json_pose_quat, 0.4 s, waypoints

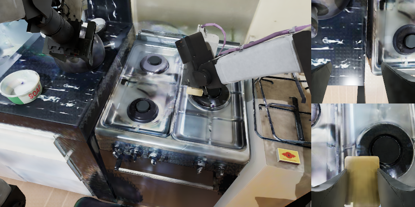R 449 -107 40, 80 -15 -57, -20 -98 -2, 43. L 414 252 149, 55 -9 -83, -17 -99 -1, 79. Camera -80 8 548, 64 3 -77, 3 -100 -1
{"right": {"position": [0.449, -0.107, 0.040], "rotation": [0.038, 0.882, -0.095, 0.460], "gripper": 0.043}, "left": {"position": [0.414, 0.252, 0.149], "rotation": [0.021, 0.953, -0.083, 0.291], "gripper": 0.079}}

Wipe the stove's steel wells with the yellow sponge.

{"right": {"position": [0.612, -0.154, 0.033], "rotation": [0.036, 0.886, -0.073, 0.456], "gripper": 0.031}, "left": {"position": [0.413, 0.252, 0.149], "rotation": [0.020, 0.953, -0.084, 0.291]}}
